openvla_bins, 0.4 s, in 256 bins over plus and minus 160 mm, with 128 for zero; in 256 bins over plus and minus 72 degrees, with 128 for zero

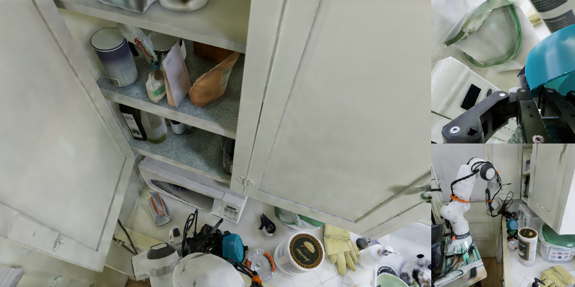R 40 341 1028, 87 -17 47, 8 98 19, 6. Camera 1252, 1 -52 -85

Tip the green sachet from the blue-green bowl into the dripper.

128 126 123 132 126 130 0
